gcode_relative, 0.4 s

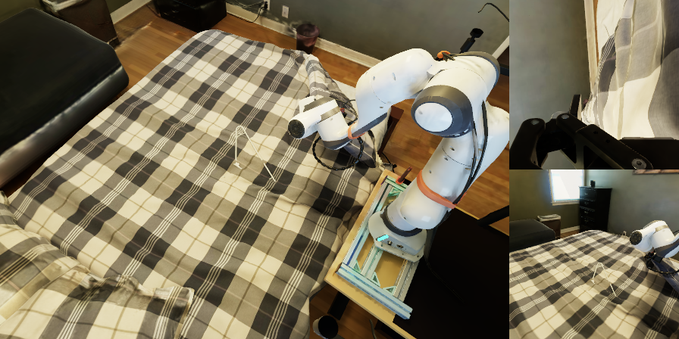R 440 -269 309, -5 -87 -50, 5 49 -87, 88. Camera 228 586 1203, 29 -41 -86, -81 -58 0

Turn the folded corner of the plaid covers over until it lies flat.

G91 G1 X-31.4 Y-60.4 Z38.6 A-0.4 B0.1 C-5.4 S87.9
